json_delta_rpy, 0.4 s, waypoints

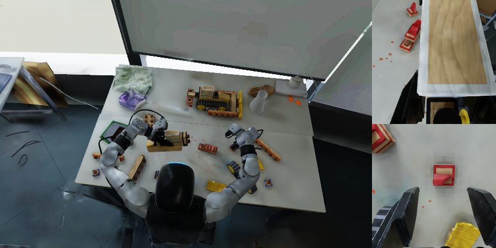R 355 -263 65, 17 17 -97, 68 -74 -1, 51. L 301 55 170, -11 -85 -51, -96 -3 26, 31. Camera -153 -39 1107, 51 3 -86, 7 -100 0

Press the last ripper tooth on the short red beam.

{"right": {"position": {"x": 10.8, "y": 5.2, "z": -49.0}, "rotation": {"roll": 0.1, "pitch": -0.6, "yaw": -1.4}}, "left": {"position": {"x": 0.1, "y": -0.3, "z": 0.2}, "grip": 0.00}}
